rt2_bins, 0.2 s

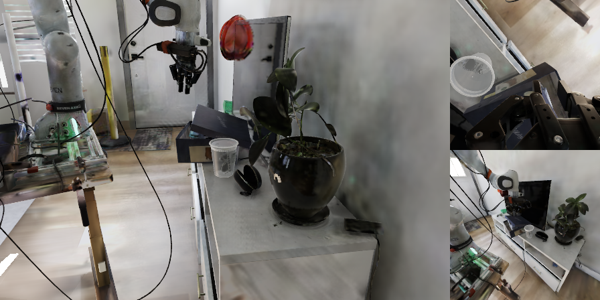R 407 -167 348, -9 10 -99, -55 82 13, 28. Camera -1 -1367 567, 41 84 -35, 90 -44 0

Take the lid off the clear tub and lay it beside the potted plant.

0 147 117 92 123 122 145 173
